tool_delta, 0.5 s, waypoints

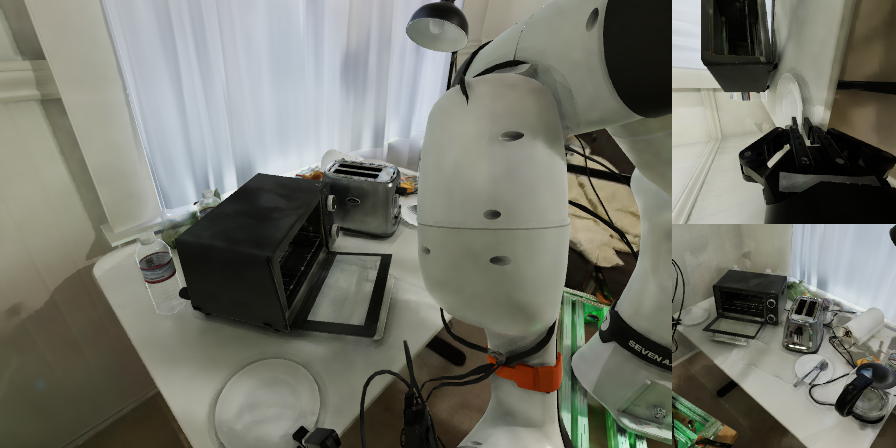R -39 542 259, -67 34 66, 26 94 -22, 17. Camera 563, 1 52 85, 100 -2 0

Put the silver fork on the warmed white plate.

R615408490480552536499
